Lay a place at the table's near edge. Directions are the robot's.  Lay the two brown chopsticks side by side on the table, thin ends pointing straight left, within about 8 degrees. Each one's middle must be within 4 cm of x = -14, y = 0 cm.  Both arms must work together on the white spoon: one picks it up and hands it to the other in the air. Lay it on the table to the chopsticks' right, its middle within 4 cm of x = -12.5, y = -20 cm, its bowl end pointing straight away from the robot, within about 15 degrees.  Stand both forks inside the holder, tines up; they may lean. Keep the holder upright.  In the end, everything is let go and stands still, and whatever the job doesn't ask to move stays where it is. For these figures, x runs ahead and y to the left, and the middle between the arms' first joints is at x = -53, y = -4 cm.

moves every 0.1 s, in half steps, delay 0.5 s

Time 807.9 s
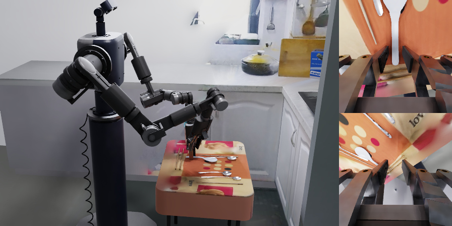C520 R528694667479593531417500444032e479648612 L530727705507600497464500407028e485660776

L500498500500500500487
hold
hold
hold
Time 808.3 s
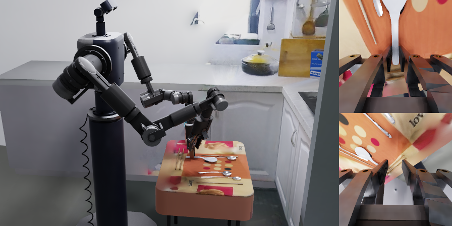C520 R528694667479593531417500444032e479648612 L530726705507600497464500407014e486659776

hold
L500494500
L500488500
L500472500
L500460500
L502456498
L503456496
L503466496
L500478498
L500490498
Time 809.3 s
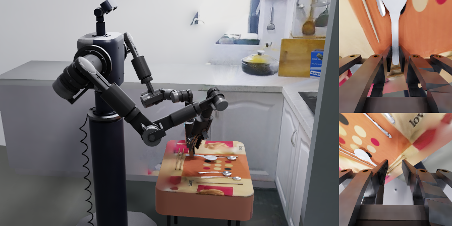C520 R528694667479593531417500444032e479648612 L530723706507600498464501407014e486659775

Le509494506
Le509494508
hold
hold
